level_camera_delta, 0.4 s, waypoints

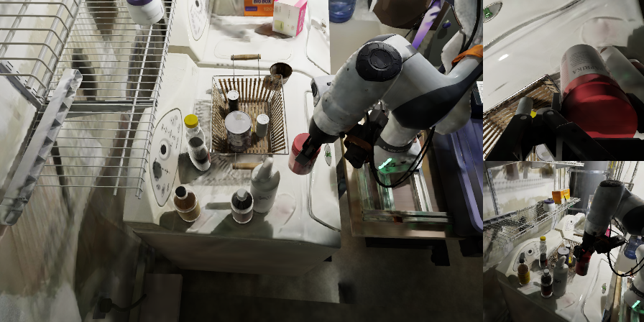R 160 690 375, -14 99 10, -56 0 -83, 68. Camera 965, -1 89 45, 100 1 0

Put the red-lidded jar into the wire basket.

R495493678500499500460
